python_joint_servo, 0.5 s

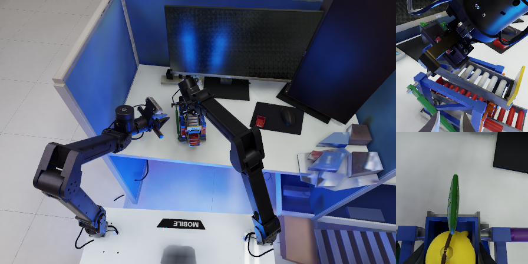R joints 34 128 118 -39 16 19, 509 -8 156, 65 10 -75, 16 -99 0, 38. L joints -17 91 47 27 34 13, 405 90 187, 61 -74 -28, -78 -63 -3, 16. Camera -171 -44 946, 56 0 -83, 4 -100 3
right.servo_j([0.590, 2.226, 2.051, -0.685, 0.271, 0.338])
right.gripper.move(0.038)
left.servo_j([-0.292, 1.587, 0.820, 0.465, 0.586, 0.223])
left.gripper.move(0.016)

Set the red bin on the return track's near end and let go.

right.servo_j([0.599, 2.196, 2.239, -0.900, 0.274, 0.345])
right.gripper.move(0.056)
